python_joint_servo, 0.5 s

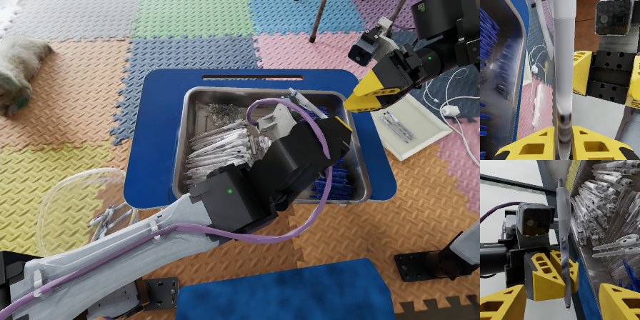R joints 28 110 127 -71 -70 26, 282 -72 170, -27 92 -27, 27 -20 -94, 47. L joints -68 89 84 -8 -17 -87, 231 -33 145, 63 -75 -20, 4 -23 97, 7. Camera 20 170 474, 45 -8 -89, -9 -99 5
right.servo_j([0.489, 1.925, 2.213, -1.236, -1.230, 0.452])
right.gripper.move(0.047)
left.servo_j([-1.178, 1.545, 1.469, -0.138, -0.302, -1.519])
left.gripper.move(0.007)

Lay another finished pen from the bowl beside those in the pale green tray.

right.servo_j([0.578, 1.866, 2.029, -0.919, -1.167, 0.611])
right.gripper.move(0.048)
left.gripper.move(0.000)
